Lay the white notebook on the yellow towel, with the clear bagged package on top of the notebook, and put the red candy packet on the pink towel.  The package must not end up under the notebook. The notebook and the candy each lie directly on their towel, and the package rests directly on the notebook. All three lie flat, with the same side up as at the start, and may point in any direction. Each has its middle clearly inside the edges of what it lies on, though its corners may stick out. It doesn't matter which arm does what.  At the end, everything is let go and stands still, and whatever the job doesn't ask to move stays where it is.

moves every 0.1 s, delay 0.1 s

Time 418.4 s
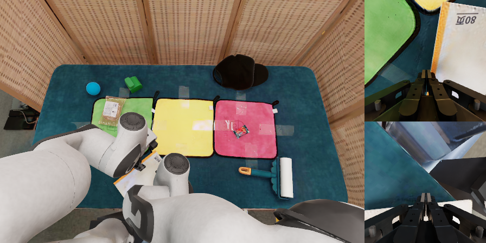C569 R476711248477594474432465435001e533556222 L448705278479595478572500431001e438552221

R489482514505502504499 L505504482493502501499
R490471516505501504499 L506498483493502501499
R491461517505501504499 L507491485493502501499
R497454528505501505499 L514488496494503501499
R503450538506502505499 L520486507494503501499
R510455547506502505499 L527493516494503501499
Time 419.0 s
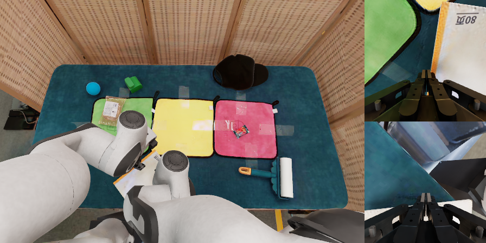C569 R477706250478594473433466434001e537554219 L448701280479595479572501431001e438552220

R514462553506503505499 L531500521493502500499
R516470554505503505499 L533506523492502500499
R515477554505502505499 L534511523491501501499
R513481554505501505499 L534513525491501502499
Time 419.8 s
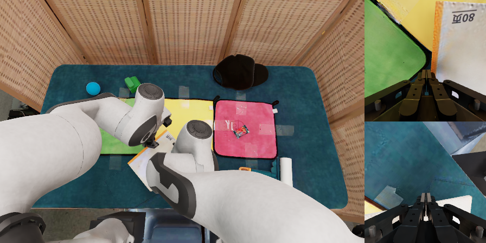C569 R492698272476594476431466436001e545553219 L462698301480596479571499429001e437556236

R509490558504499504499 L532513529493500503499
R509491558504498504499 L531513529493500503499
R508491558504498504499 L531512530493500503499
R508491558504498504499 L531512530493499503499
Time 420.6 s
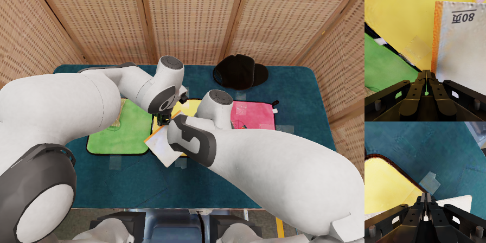C569 R507698296476594476431466436001e545556232 L477698326481596479570498429001e439567257

R505503556504498503499 L529524528494500504499
R502513551503498503499 L526533524494499504499
R498519546503498503499 L522538518494499503499
R493518538503498504499 L517536511493499503499
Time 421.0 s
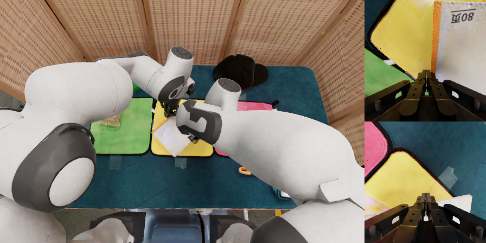C569 R513702305476594476430466437001e544559238 L483703334481596479570498429001e441574264

R488518532504498504499 L512534505494499504499
R485515529504498504499 L509529502494499504499
R483512527505499505499 L508525500495499504499
R482507525506499505499 L506519498496499504499
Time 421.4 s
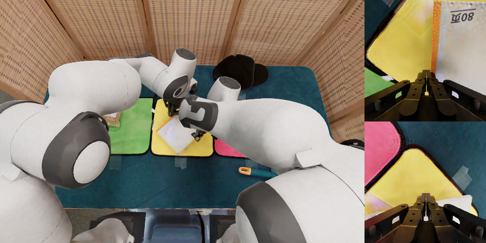C569 R516709308477594473431465436001e542562246 L485710337481595477570497429001e443580270

R481505523506500505499 L505517497496499504499
R481503522506500505499 L505515496496499504499
R480503522506500505499 L505515495496499503499
R480503522506500505499 L505516495496500503499
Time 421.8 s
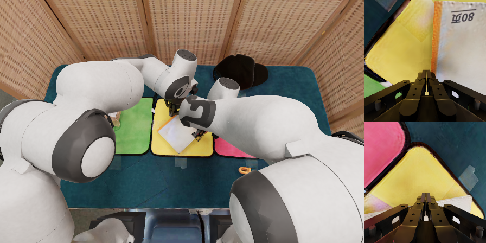C569 R516712309477594473431465436001e541564249 L486713338481595476571497429001e444583272

R480504522506500505499 L504516495496500503499
R480504522506500505499 L504516495497500503499
R480502522506500505499 L504514494497500503499
R480499521506500506499 L504512494497500503499
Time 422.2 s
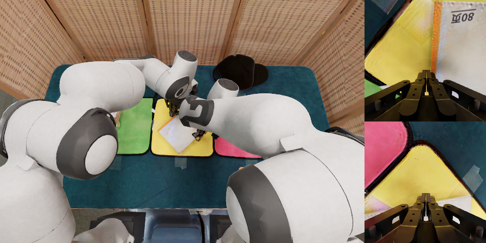C569 R517715310478594473431465436001e541566251 L486715339480595476570497429001e444584273

R479496521507500506499 L504511494497499503499
R479494521507500506499 L504510494497499503499
R479493520507500505499 L503510493497499503499
R478493519506500505499 L503510493497500503499
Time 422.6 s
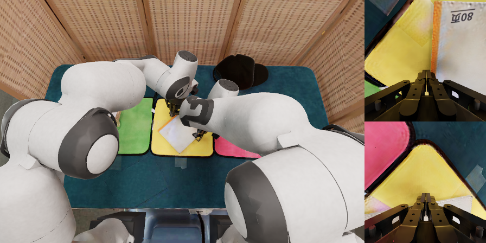C569 R517715310477594473431465436001e541566252 L486715339480595476571497429001e444584274

R478493519506500505499 L503510492497500503499
R478493519506500505499 L503510492497500503499
R478493519506500505499 L503510492497500503499
R481495516506500505499 L502510493497500503499
R485497514506500505499 L502510495497500503499
R489498510506500505499 L501508496497499503499
R494499506506500505499 L500505498497499503499
R497498501506500505499 L497503501496499503499
R500496497505500505499 L494501503496499503499
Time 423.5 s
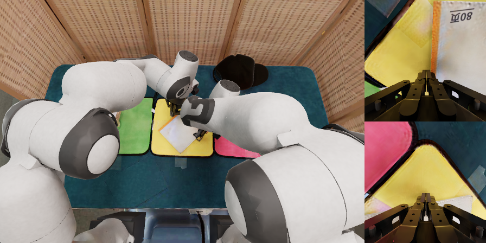C569 R518716311476594474432465436001e541567252 L487714339480595477570497429001e445584274

R501490493505500504499 L490496505496499503499
R502483490504500504499 L486491508496499503499
R505469489504499503499 L484479508497500503499
R508457488503499503499 L482468508497500503499
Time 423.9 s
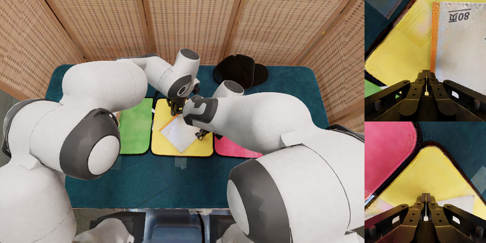C569 R520715311475594477431466436001e543565250 L488712340480595475571497430001e445583273

R515449489504498501499 L474460506497500502499
R521446489504499499499 L467457504497501502499
R527449489505500497499 L455463503499497501540
R530453489505500496499 L446472500501493500540
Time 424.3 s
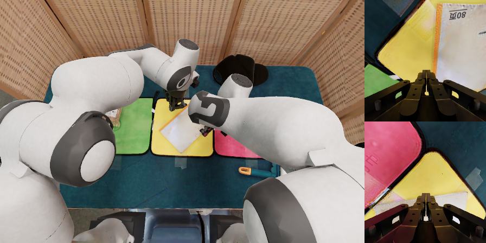C569 R526703314478596481431471434001e546560242 L485701342480595476572497430004e443579270

R533460489505500496499 L439483497502490500540
R535464490505500496499 L436491496504489499540
R537469491505500495499 L437497497505488498540
R538472492504500495499 L438500497506488498540
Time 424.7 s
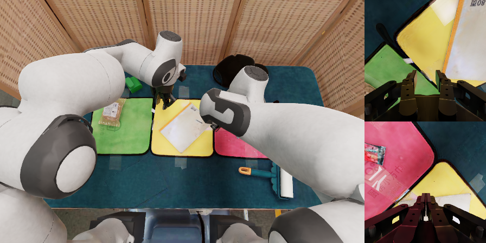C569 R537693316484598487430479432001e551556234 L471696343485596478579498439041e438573264

R538473493504500495499 L439501496507488498540
R538474494504500495499 L439501496507488498534
R537474495505500495499 L440500496507487499524
R537474495505499496499 L440499496506487499515
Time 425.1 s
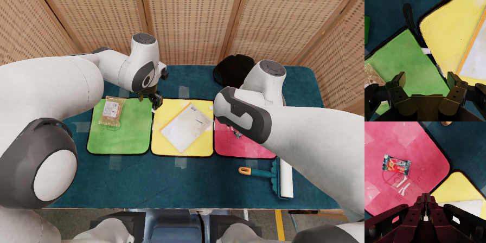C569 R551686319491599492428488432001e555554228 L457697343490598483586500449079e433568259

R536474495505499496499 L441499497507487498506
R536474495505499496499 L442499497507487498500
R535474496505499495499 L442500496507487498500
R535475497505499495499 L443500496506487498500
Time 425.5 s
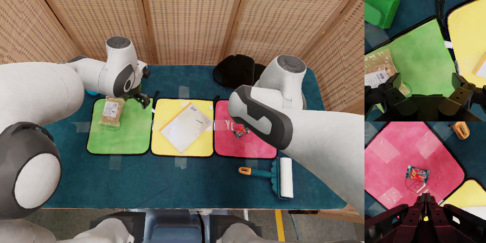C569 R564680321497600497427496431001e557553224 L443697343495599489593501462084e429565255

R522481496503499497499 L443500496506487498500
R509487494 L444501496506488498500
R499492493 L457501496504492499500
R494495493 L461502496504494499500
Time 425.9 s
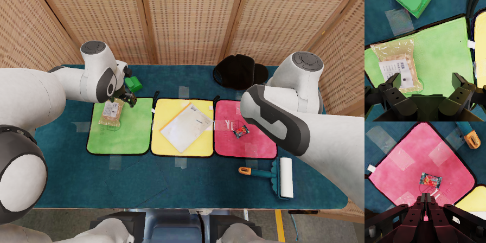C569 R571676322501600500427500431001e559553221 L429697343498600495597500476084e425563252

R494496493 L465503497504494499500
R494496493 L466504497504495499500
R494496493 L470504497502496499500
R494497494 L473506496
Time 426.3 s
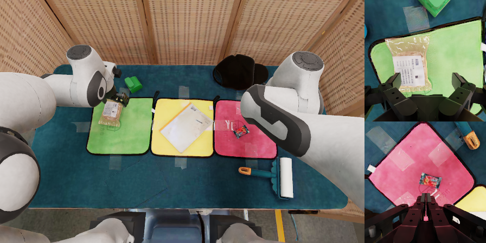C569 R571676321501600499427500431001e559552220 L423697343500600499598500483084e424563251

R496498495 L477508497
R498500495 L479509498
R500501496 L480511498
R501502498 L480512499
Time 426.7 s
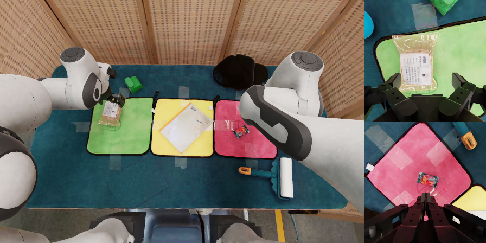C569 R569675320500600499428500431001e559552219 L420698343500600500599500484084e423563251

L480513499
L480515500
R500501502 L482514500
R500500502 L484513501
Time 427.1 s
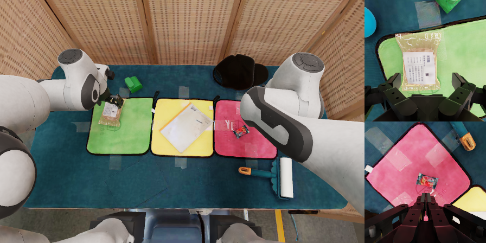C569 R570675319500600499428499431001e559552218 L418699342500600500599500484084e422563251

R500500502 L486511501
R500500502 L487509501
R500500502 L487508501
R500500502 L487508501
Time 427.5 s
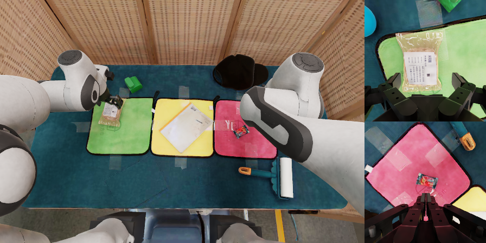C569 R570675319500600499428499431001e559552218 L417700342500600500599500484084e421564252

R500500502 L488508502
R500500502 L491506502
R500501502 L496503503
L499500504
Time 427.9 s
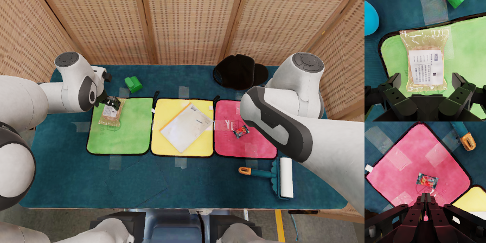C569 R570675320500600499428500431001e559552218 L414702342501600499599499483084e421564253

L501499503
L501498502
L502499500
L502499499
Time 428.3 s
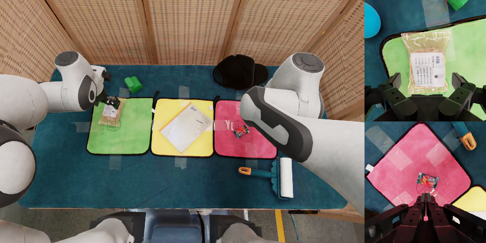C569 R570675320500600500428500430001e559552218 L414702343501600500599499483084e420565253

L502500498
L502500498
L501500498
L501500498
L500500498
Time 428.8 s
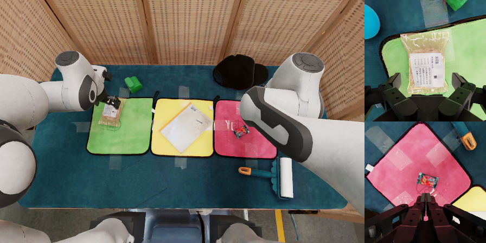C569 R570675320500600500428500430001e559552219 L414702343500600500598500482084e420565253

L500500498
L500500498
L500500498
L500500498
L500500498
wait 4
L501510504
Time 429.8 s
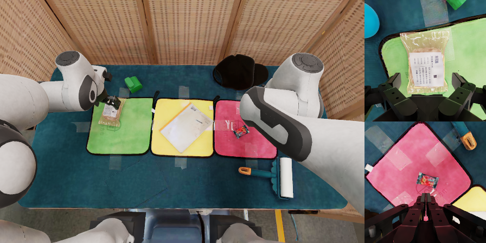C569 R570676320500600500428500431001e559552219 L414702343500600499598500482084e420565254

L501518507
L502523510
L501526512
L500524513503499500500
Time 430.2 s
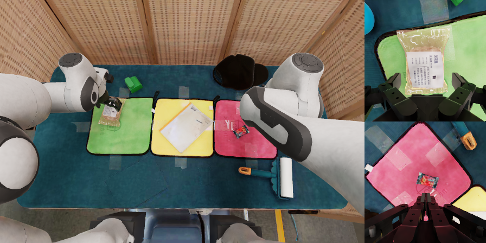C569 R570676320500600500428500431001e559552219 L415707342500600497598499482084e420566256

L498519513503499500500
L497516512503499501500
L497513511503500501500
L497512511503500501500
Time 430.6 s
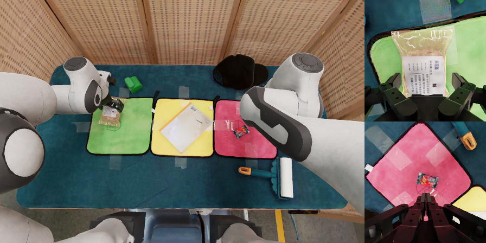C569 R570676320500600500428500431001e559552219 L415712342500600497599499483084e419569259

L498509511503500500500
L498510511503500500500
L498511510503500500500
L498512510503500500500
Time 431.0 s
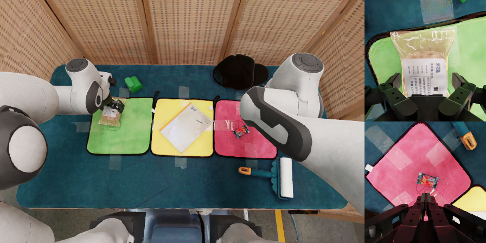C569 R570675320500600500428500431001e559552219 L415714343500600497599499483084e419570261

L498510509503500500500
L499508509503500500500
L499506509503500501500
L499505509503500501500
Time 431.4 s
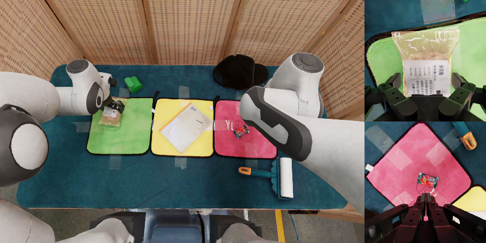C569 R570675320500600500428500431001e559552219 L415715343500600497599499483084e419571262

L498505509
L498505509
L498504508
L498504506
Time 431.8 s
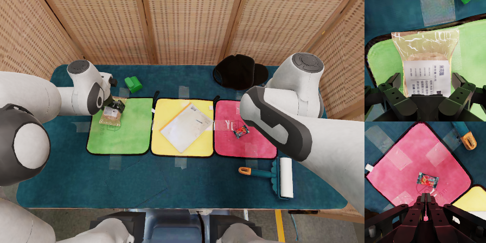C569 R570675320500600500428500431001e559552219 L415715344500600499599500483084e419571262

L499503504
L499503502
L500502500
hold
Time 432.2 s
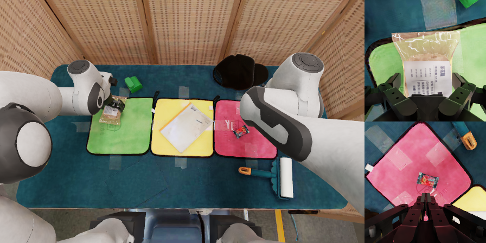C569 R570675320500600500428500431001e559552219 L415716345500600500599500483084e419572263

hold
L500501499500500500460
L500501499500500500460
L500501499500500500460
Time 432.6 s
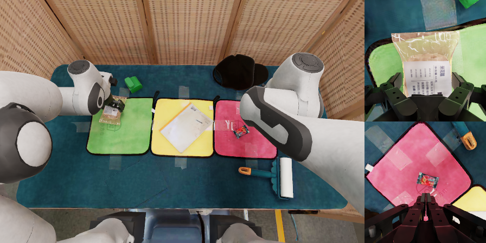C569 R570675320500600500428500431001e559552219 L415716345500600500599500483078e419572263

L499501499500500500460
L499501499500500500460
L499501499500500500460
hold
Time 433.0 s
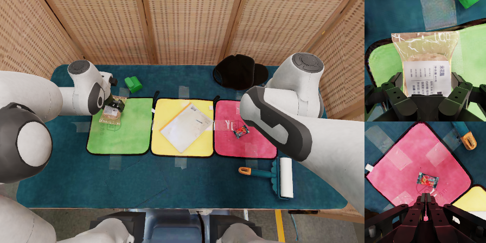C569 R570675320500600500428500431001e559552219 L415716345500600500599500483078e420572263

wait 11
L501487498
L502472498
L511462496
L520452492
L534454486498500499460
L544459480497500499460
